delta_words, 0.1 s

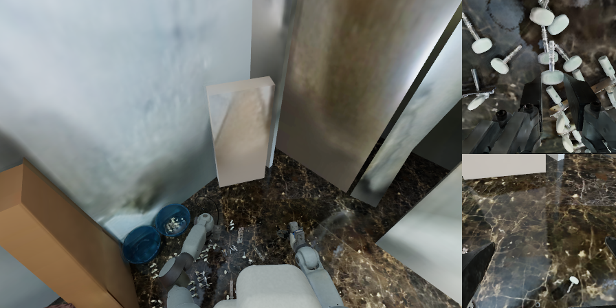R 273 1300 614, -13 56 82, 99 -1 16, 101. L -202 1502 583, -7 100 0, -5 0 -100, 21. Camera 1545, -2 74 67, 100 3 0

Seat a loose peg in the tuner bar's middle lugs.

L right 18 up 4 near 27 tipright 1 close 6
